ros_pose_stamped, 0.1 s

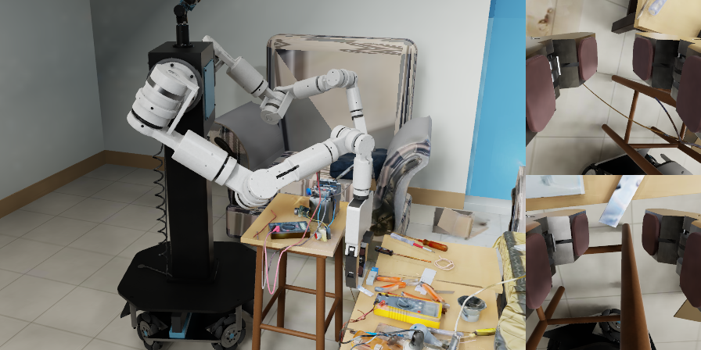R 574 -314 30, 0 1 -100, -41 -91 0, 59. L 682 189 141, 20 -39 -90, -11 -92 38, 40. Base. Camera 363 -1904 956, -5 94 -34, 100 5 0
right_pose: {position: {x: 0.5743, y: -0.3136, z: 0.0296}, orientation: {x: -0.978, y: 0.207, z: 0.003, w: 0.002}}
right_gripper: {position: 0.0592}
left_pose: {position: {x: 0.6825, y: 0.1894, z: 0.1411}, orientation: {x: 0.974, y: -0.034, z: 0.108, w: 0.196}}
left_gripper: {position: 0.0403}
base: {forward: 0.0000, left: 0.0000, turn_left: 0.000}

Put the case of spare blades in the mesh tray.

right_pose: {position: {x: 0.5745, y: -0.3134, z: 0.0277}, orientation: {x: -0.978, y: 0.207, z: 0.003, w: 0.002}}
right_gripper: {position: 0.0627}
left_pose: {position: {x: 0.6826, y: 0.1896, z: 0.1411}, orientation: {x: 0.974, y: -0.034, z: 0.109, w: 0.196}}
left_gripper: {position: 0.0401}
